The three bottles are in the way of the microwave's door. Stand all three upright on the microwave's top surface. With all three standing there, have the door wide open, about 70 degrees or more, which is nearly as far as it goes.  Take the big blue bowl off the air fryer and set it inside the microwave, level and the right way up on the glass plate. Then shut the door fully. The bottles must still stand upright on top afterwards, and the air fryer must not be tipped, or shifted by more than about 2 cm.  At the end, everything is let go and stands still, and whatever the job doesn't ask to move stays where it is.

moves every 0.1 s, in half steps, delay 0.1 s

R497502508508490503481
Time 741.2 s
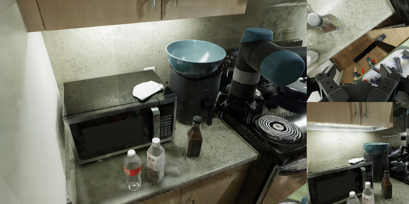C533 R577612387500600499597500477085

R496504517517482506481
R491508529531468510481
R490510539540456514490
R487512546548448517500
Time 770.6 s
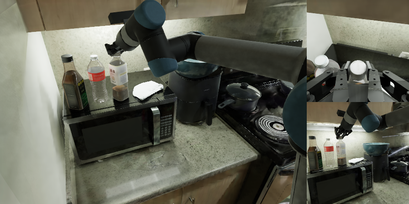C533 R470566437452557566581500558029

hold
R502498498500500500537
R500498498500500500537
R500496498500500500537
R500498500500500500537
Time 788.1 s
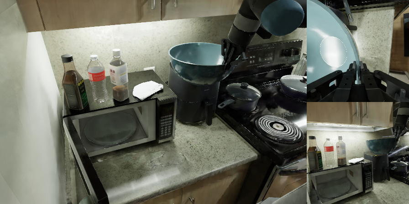C533 R573576420489596527534529411005

R482548311
R473568316
R462590325
R453606334
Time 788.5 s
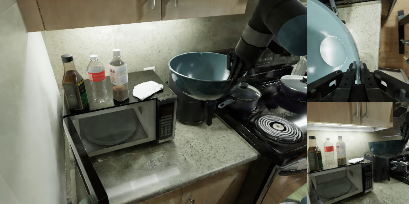C533 R572581397489596527534529411005

R446618345
R439626352
R428630361
R419630368
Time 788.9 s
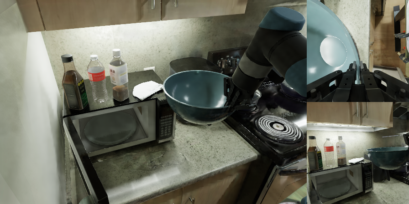C533 R565595378489596527534529411005

R406626382
R397620393
R387614406
R378608415
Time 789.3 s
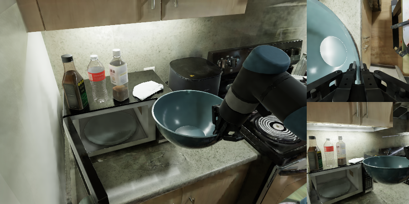C533 R554611363489596527534529411005

R369602426
R362598435
R356596442
R351594449
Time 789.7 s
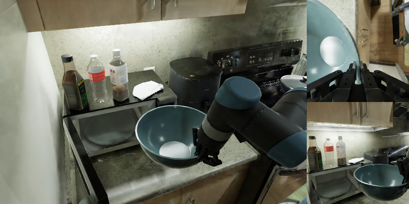C533 R539623354489596527534529411005

R351584463
R348574475
R355556498
R359540516
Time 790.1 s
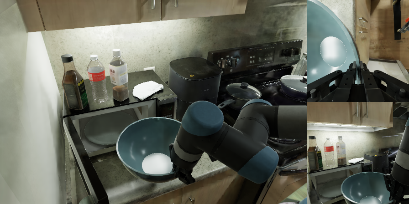C533 R522634349490596527534529411005

R367524535
R373514549
R383506554
R393502552
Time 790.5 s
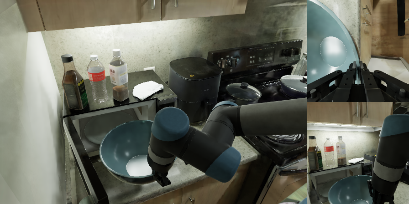C533 R506639352490596527534529411005

R422498541
R447496528
R468494516
R481494510
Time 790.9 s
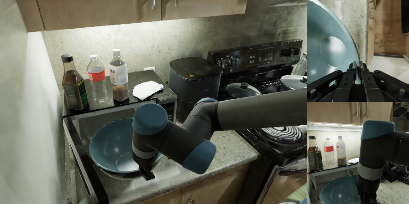C533 R497639357490596527534529411005

R489494505
R492494503
R496496500
hold
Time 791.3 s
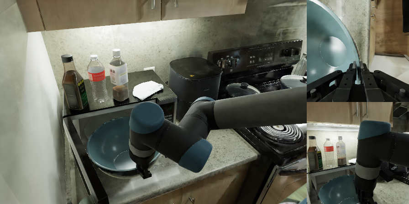C533 R495639358489595528534530411005

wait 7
R488500519
R470500540
R454500560
R442502575
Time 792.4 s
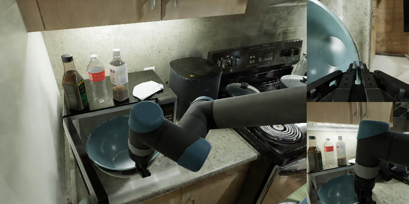C533 R493639360489595528534530411005

R435502586
R434502592
R435504598
R437504602
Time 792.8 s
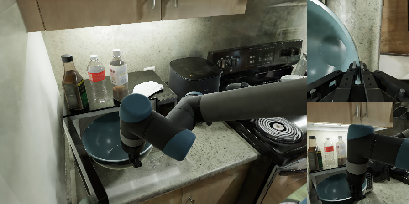C533 R487639369489595528534530411005

R442506607
R446506611
R450508612
R453508614
